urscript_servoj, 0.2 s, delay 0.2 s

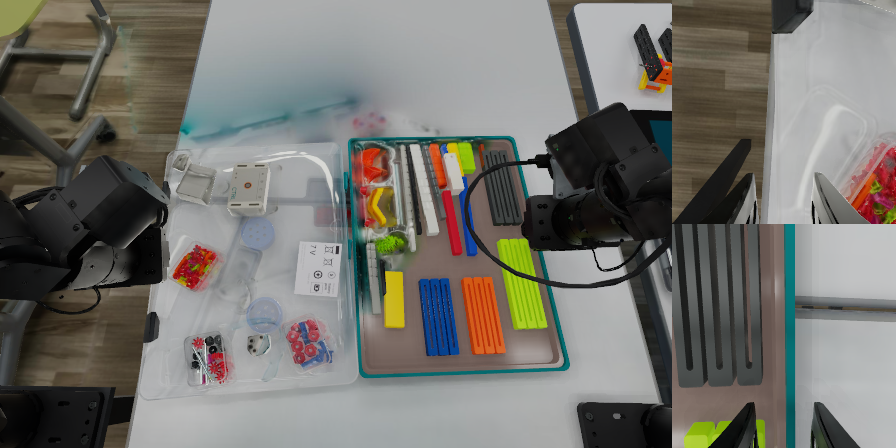R joints 29 86 45 -35 7 26, 259 -278 37, 27 1 -96, 5 -100 0, 29. L joints -45 78 43 -43 -14 -48, 204 253 54, 31 3 -95, 9 -100 -1, 28. Camera 53 -5 553, 37 2 -93, 2 -100 -1
servoj([0.5106, 1.4986, 0.7859, -0.6093, 0.1246, 0.4466]) # right
rq_move(181) # right
servoj([-0.7895, 1.3619, 0.7450, -0.7477, -0.2440, -0.8455]) # left
rq_move(181) # left

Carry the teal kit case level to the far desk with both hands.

servoj([0.5042, 1.5196, 0.7636, -0.5704, 0.1204, 0.4397]) # right
rq_move(183) # right
servoj([-0.7727, 1.3821, 0.7168, -0.7036, -0.2382, -0.8330]) # left
rq_move(183) # left
